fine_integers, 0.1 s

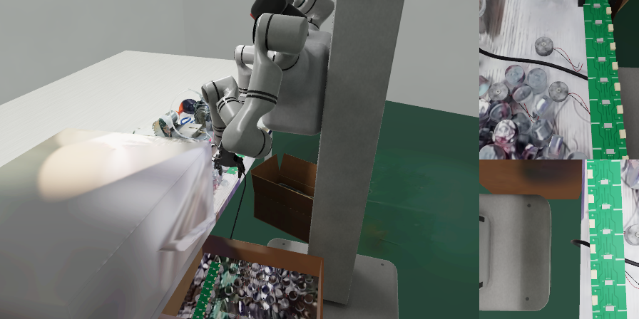R 168 -72 63, 0 0 -100, 100 5 0, 30. L 159 121 60, 1 -31 -95, -100 -5 0, 59. Camera -219 1145 721, 28 -83 -49, -95 -32 0
16800,-7192,6292,21668,22689,38,3021,15915,12067,5999,21085,-19959,3325,5882

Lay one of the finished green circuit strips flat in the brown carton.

16660,-5913,6272,21656,22778,69,0,15904,12067,5998,21101,-19952,3332,5758
